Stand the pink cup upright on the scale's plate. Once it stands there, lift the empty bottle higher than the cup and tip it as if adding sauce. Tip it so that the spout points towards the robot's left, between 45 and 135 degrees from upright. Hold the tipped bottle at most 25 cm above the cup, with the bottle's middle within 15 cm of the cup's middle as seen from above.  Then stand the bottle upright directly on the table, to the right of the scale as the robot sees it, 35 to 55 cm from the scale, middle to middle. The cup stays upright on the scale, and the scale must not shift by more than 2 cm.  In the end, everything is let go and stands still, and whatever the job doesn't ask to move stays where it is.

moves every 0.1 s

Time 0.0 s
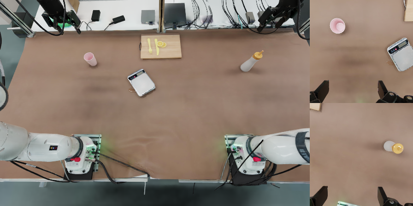C570 R626623386502600492596501527085e639566275 L392633391505599487600495501085e380569282

L496513507
L492525514
L488537520502499501500
L484543524
L483544524503500501500
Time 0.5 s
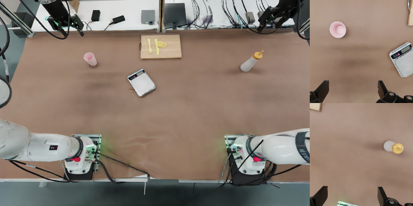C570 R626623386502600492596501527085e639566275 L390643396505599488600495502085e380570286

L482542523503500502500
L481540523504500502500
L481538523504500502500
L481538523504501502500
L480539523503501503500
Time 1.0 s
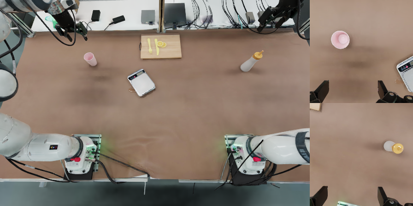C570 R626623386502600492596501527085e639566275 L385659405505600492600496505085e379573292

L480539523503501503500
L481540523503501503500
L481540524504501503500
L481539524504501503500
L481539524504501503500
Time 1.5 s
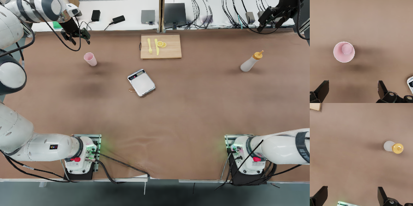C570 R626623386502600492596501527085e639566275 L379675413503600495600497506085e378578300

L480539524503501502500
L480539524503501502500
L480539525503501502500
L481537526503501502500
L483532526502501502500
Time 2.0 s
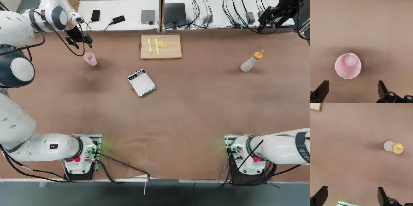C570 R626623386502600492596501527085e639566275 L374691419502600498600498507085e377584308

L486525524502501502500
L487519522502502502500
L488515520502502502500
L489512518501502502500
L489509516501502502500
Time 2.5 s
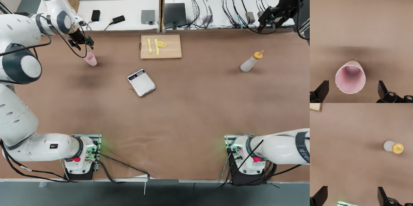C570 R626623386502600492596501527085e639566275 L372699424502600499600498508085e376589313

L490508515501502502500
L490507513501502502500
L490506513501502502500
L490506513501502502500
L490506512501502502500
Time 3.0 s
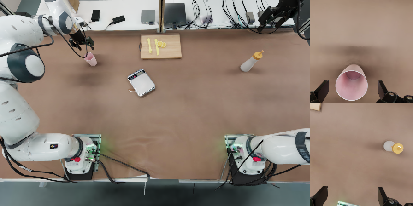C570 R626623386502600492596501527085e639566275 L371702426502600499600499508085e376592316

L491504511501502502500
L492502510501503502500
L493500509501503502500
L493498508501502502500
L493498507
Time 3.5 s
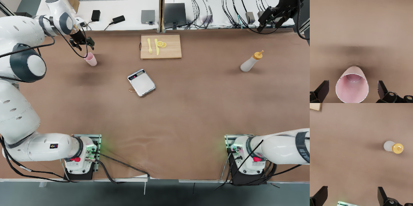C570 R626623386502600492596501527085e639566275 L370703427502600499600499508085e376593317

L493498507
L493498506
L493499506
L493499506
L493499506
L493499506
L493499506
L494499506
L496499504
L498500502
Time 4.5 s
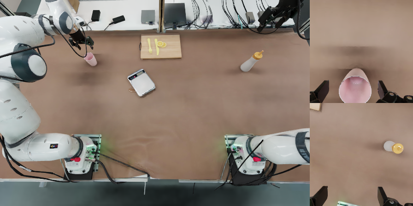C570 R626623386502600492596501527085e639566275 L369703429500600500600500507085e376594318

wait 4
L500508501
L500517501
L500525501
L500531502
L501529494
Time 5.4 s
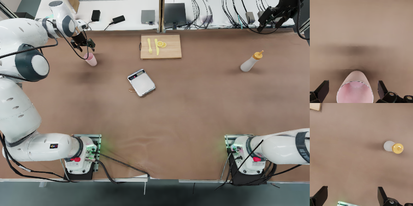C570 R626623386502600492596501527085e639566275 L368710429500600499600500506085e375596319

L501525486
L502515478
L502507471
R510510503501498502500 L502501470
R521521507503495504500 L503495471
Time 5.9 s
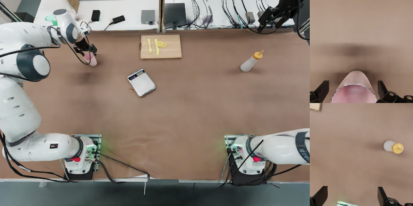C570 R627624386502600492596501527085e640566275 L368718425500600499600500506085e375597320

R521521507503495504500 L502492475
R525526507505490508500 L502492480501500499460
R525527507508485512500 L502493484501500499460
R526527507511482515500 L502495487501500499460
R527527504512481516500 L502496488500500499460
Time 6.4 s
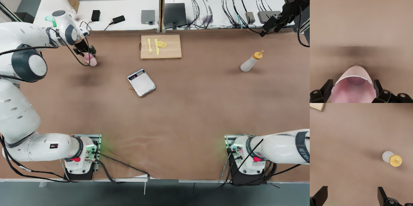C570 R638635392492600498590508542085e642565274 L368717422500600499600500506073e376594317

R526525501513480517500 L502481489500500499460
R524523500513480517500 L502466489500500499460
R514514498510486512500 L502466488
R511511499509488510500 L507458485
R507509501509488510500 L512455482
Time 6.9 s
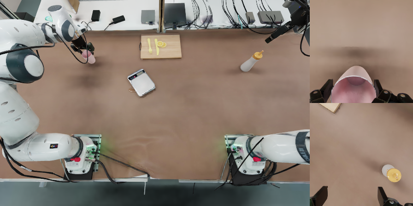C570 R647645393476597504577517561085e645565272 L369708423500600501600500506073e376591315

R508510502510487511500 L516452479499501499490
R508507502507490509500 L515463480
R511509503507491508500 L524473474499503500490
R512511507508490509500 L533482469499505500490
R514515509509488510500 L542486464498507500490
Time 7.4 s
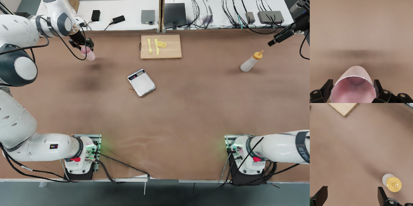C570 R651648393464593508566520573085e647565273 L376697420501600501600499502073e377585309

R512513509507491508500 L534489468498505500490
R513515510506491507500 L534491468499506501490
R512515510507490508500 L535494467499507501490
R514515511508488509500 L540496465499509501490
R513511510506490508500 L532496470500507500490
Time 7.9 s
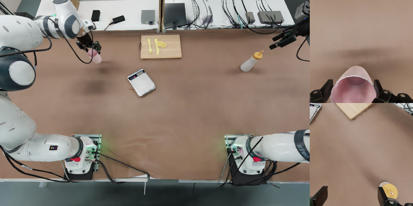C570 R656655395454588510554519582085e647567278 L390696413500600499600499491073e381581304

R514511509506490508500 L533496470501508500490
R514510511506489509500 L534495469501509500490
R516511512507487510500 L538495467501510501490
R514508511505490508500 L531495471501508501490
R515510512505490508500 L532495471501508501490
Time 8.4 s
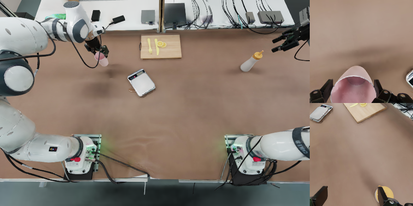C570 R662661396444583509541518589085e649569287 L403695406500600499598499480073e384579301

R515511513506489508500 L534496470501509500490
R516512513507487510500 L538496468501510500490
R514509511506490508500 L529496472501508500490
R516511512506490508500 L530496471501508500490
R516511512507489509500 L531496470501509501490
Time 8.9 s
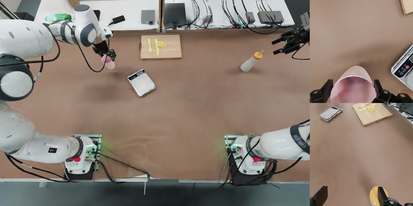C570 R667666398436576506527516595085e652574297 L417696400501600499595499469073e387577298

R517512513508487510500 L536496468501511501490
R515509512506490508500 L529496472502508500490
R516511513506490508500 L531496472502509500490
R515511513507488509500 L531496471502509500490
R516512514508487510500 L535496469501510501490
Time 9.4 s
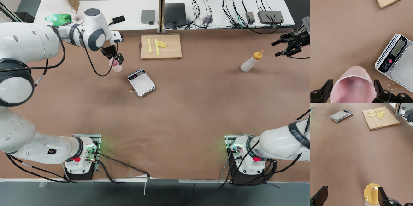C570 R672671400428569502513511599085e657581307 L430696394501600499591499458073e390576295

R513509513506490508500 L527496473501508501490
R517512513506490509500 L529496472501509501490
R518514514507488510500 L530496471501509500490
R521516515508487511500 L534496469501510500490
R519514514507490509500 L526496473501508500490
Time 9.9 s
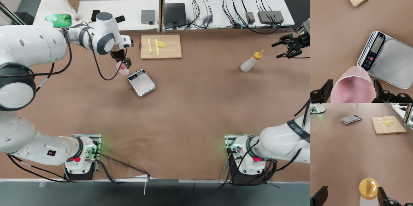C570 R679678402422562496499505600085e665592316 L444696387501600499585499448073e393576294

R521521515505493506500 L527496473501508501490
R522526516504494505500 L528497473502508501490
R524529517504495504500 L533497470501508501490
R519523515503496504500 L527497474501506501490
R507523512503497504500 L529499474501504501490
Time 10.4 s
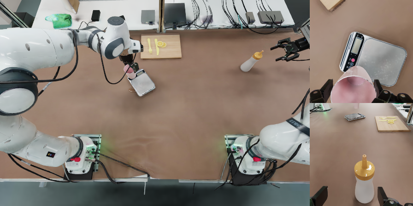C570 R686689405420559493493503600085e672606323 L457695380501600499579499438073e396576293

R496522510503498503500 L529502475
R488520509503498502500 L530503476501500501490
R486517509503499502500 L529504478
R490510508 L523510483
R494504506 L517513488
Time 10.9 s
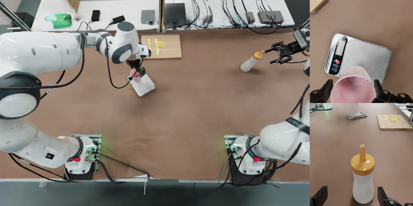C570 R684697406419558491491503600085e673611325 L467696373500600499577499436073e399576292

R497500505503501501500 L512515492
R498498505503501501500 L510515493
R498498505503501501500 L509513494
R498498505503501501500 L509510494
R498498505503501501500 L509508493
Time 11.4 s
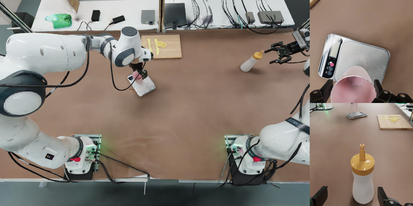C570 R683697406419558491491503600085e673611326 L470701372500600499577499436073e401578294

R498498505503501501500 L509507493
R498498504 L509507494
R498498502 L507505495
R499498501 L506503496
L504501496
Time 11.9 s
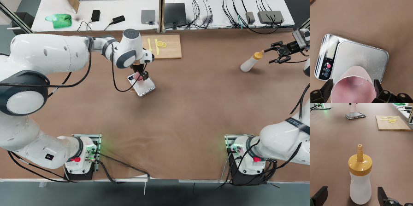C570 R683697407418557492491500600085e673611326 L471703371500600499577499436073e402579295

L504500496
L504500496
L504500496
L504500496
L503500496
L502500497
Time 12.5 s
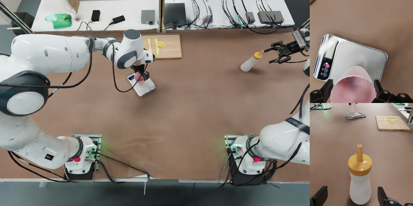C570 R683697407418557493491500600085e673611326 L472703371500600500578500437073e402579295

hold
hold
L498500499
L498500499
L498500499
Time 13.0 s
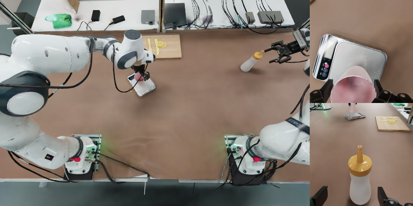C570 R683697407418557493491500600085e673610325 L473703371500600500578500438073e402579294

L498500499
L498500499
L498500499
L498500499
L498500499
R494505505 L498505500
R488509510 L499509500
R479515509 L500513501
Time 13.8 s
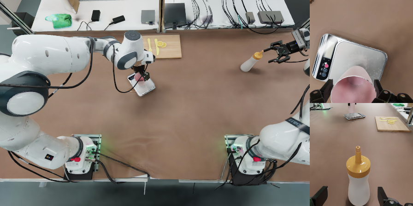C570 R681697409418557493491499600085e673610326 L472704370500600500578500438073e402579295

R473520507 L500515502
R469524503 L501515503
R468524500 L501513503
R472520498 L501509503
R476515497 L501505503
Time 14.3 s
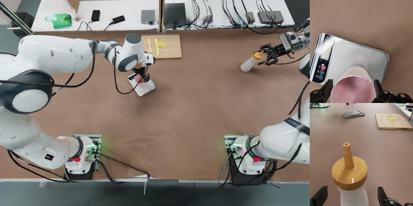C570 R671706410418557492491500600085e669610327 L473708370500600500578500438073e403580297

R482509497 L500502503500500500514
R487505498 L500500503500500500512
R493502498 L500500503500500500512
R497500499 L500501503500500500507
R499499500501501500460 L496488498
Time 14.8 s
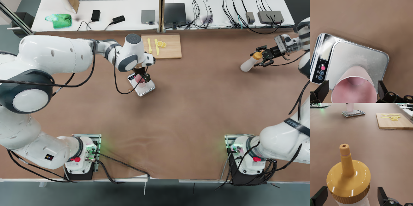C570 R666708409418557492491501600084e666608327 L473709370500600500578500438084e403580296

R500499501501501500460 L492475494
R500499501500500499460 L485463490
R500500501500500499460 L478454484
R500500501500500499460 L472450479
R500500501500500499460 L477462479
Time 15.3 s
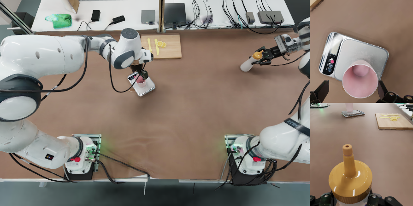C570 R666708409418557493492500600047e666608327 L469697369499600502579502439084e400575290

R500500501500500499460 L471469481497501499500
R500500501500500499460 L464476483497501499500
L458478484496501499500
L466482486496501498500
R501490500 L463483488497499498500
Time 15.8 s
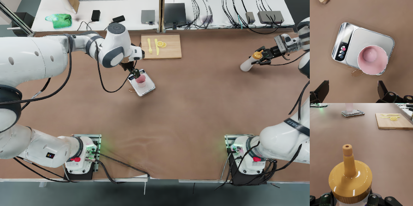C570 R666708409418557493491500600047e666607327 L457689367499600503579503439084e394570280

R501481499 L460485489497496498500
R501472499 L454486490497494498500
R501475498 L463488490497495498500
R499467495 L462487490497493498500
R497461493497500500490 L461487490497491498500
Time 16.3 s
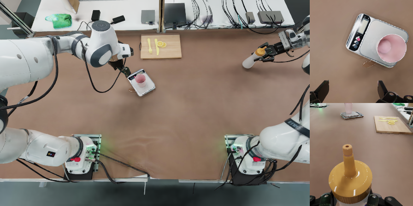C570 R666700411419558495492497600047e665603325 L443686367498600503585503447084e390567273

R495454492496500500490 L456486490497489498500
R496462492496500499490 L465487490497491498500
R489464490496501497490 L464487490497491497500
R483467487496501496490 L463486490497490497500
R477466485496501495490 L458486490498488497500
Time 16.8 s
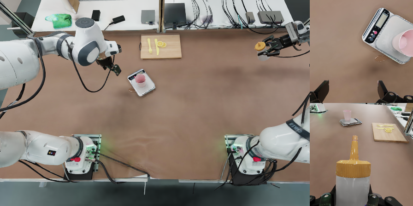C570 R662685410418558497493496600047e661595319 L428683367498600502591503458084e386565267

R482475487496501494490 L467487490498490497500
R476481486497501492490 L467487490498489497500
R471487485498502491490 L465486489498488497500
R464490483498503490490 L460486490498487497500
R472492483497502492460 L469487491498489497500
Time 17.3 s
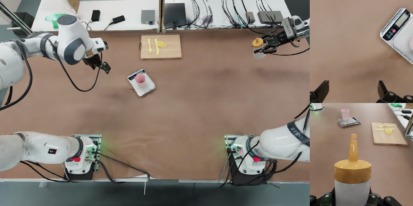C570 R649678408423563499495495600045e654584311 L412680367498600502596503471084e383565262

R470494482497502491460 L468487491498489497500
R469497483498503490460 L467487491498488497500
R465499484499504489490 L462486491498487497500
R471499486498503491490 L470488491498489497500
R468498485499503491490 L468487491498489497500
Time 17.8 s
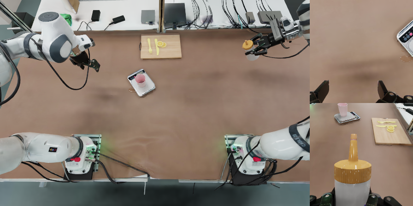C570 R635677404429570502498495600045e647576301 L398677367498600501599502485084e381564258

R468497486499503490490 L467487491498489497500
R464498486499503489490 L462486492498487497500
R471497489499503491490 L470488492499490497500
R470496489499503491490 L471488492499492498500
R469496490500503490490 L472488492499495498500
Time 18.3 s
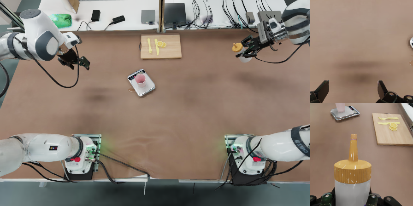C570 R622678400435576505500494600045e643571292 L386674367499600501600501497084e380564255

R465496490500504489490 L469488492499495498500
R472495492500503491490 L475489493499497499500
R470494491500503491490 L484491493
R470495492500503490490 L493493493
R466495492500504489490 L498494493498503499500
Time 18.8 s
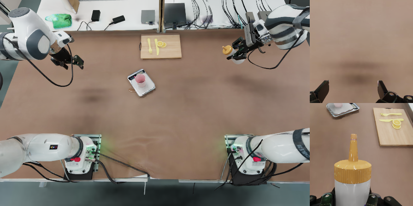C570 R607678396444582508503492600045e640568284 L378673366499600501600501504084e379564254

R472495494500503491490 L498494493498503499500
R469494494501503491490 L498494495
R468494495501504491490 L498495496
R464494495501505490490 L498495497
R471494496501504492490 L499496498
